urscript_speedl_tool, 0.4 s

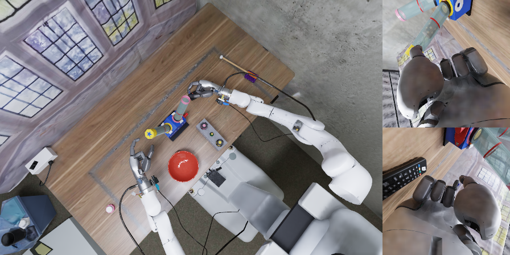R -7 998 355, -87 17 -46, 40 -29 -87, 6, tips -40 -154 231, -40 -166 230, -17 -140 135, 2 -140 134, 18 -144 125. L -206 929 84, 47 16 87, -86 29 42, 69, tips -68 126 230, -69 208 229, -28 144 137, -6 147 132, 11 152 128. Camera 1123, 0 98 17, 100 0 0

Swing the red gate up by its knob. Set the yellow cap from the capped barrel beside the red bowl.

speedl(in_tool([0.057, 0.020, 0.030, -0.03, 0.60, -0.32]), a=5) # right
rq_move(240) # right
set_thumb([0.000, 0.000, 0.000]) # right
set_index([0.000, 0.000, 0.000]) # right
set_middle([0.000, 0.000, 0.000]) # right
set_ring([0.000, 0.000, 0.000]) # right
set_little([0.000, 0.000, 0.000]) # right
speedl(in_tool([-0.078, -0.057, -0.006, 0.12, 0.56, 0.35]), a=5) # left
rq_move(68) # left
set_thumb([0.000, 0.000, 0.000]) # left
set_index([0.000, 0.000, 0.000]) # left
set_middle([0.000, 0.000, 0.000]) # left
set_ring([0.000, 0.000, 0.000]) # left
set_little([0.000, 0.000, 0.000]) # left
